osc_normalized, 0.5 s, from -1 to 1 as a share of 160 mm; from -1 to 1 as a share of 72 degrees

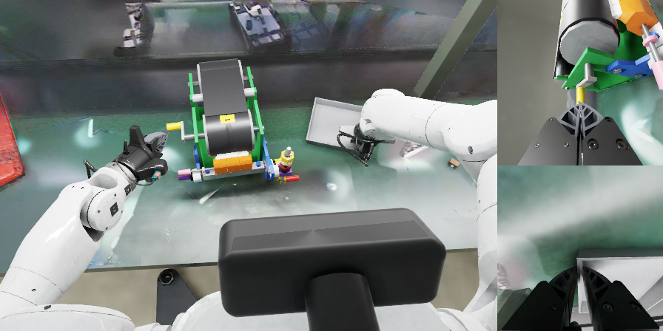R 575 -316 19, 33 -10 -94, 31 95 1, 7. L 512 228 176, 85 -42 -33, -37 -3 -93, 0. Camera 11 48 872, 50 -3 -87, -5 -100 0

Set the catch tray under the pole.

[0.000, 0.003, 0.005, 0.001, 0.002, 0.001, 1.00, 0.000, 0.000, 0.000, 0.000, 0.000, 0.000, 1.00]
